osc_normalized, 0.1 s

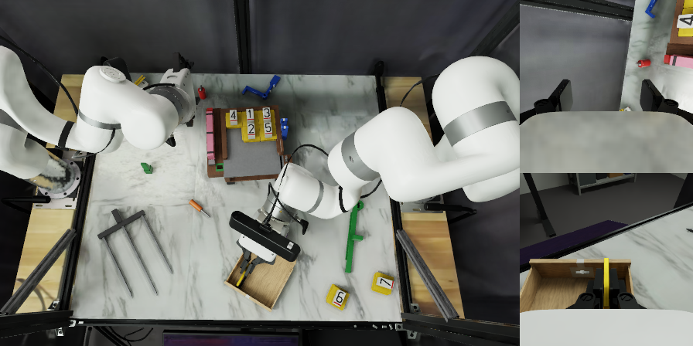R -256 -29 71, -75 43 -50, 50 87 0, 6. L 157 105 293, 77 -3 -63, -63 -8 -77, 77. Camera -317 -66 991, 33 1 -94, 1 -100 0

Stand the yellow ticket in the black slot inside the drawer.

[0.001, -0.003, -0.014, 0.000, 0.000, 0.000, 1.00, 0.025, 0.063, -0.005, -0.090, 0.058, 0.154, -0.76]
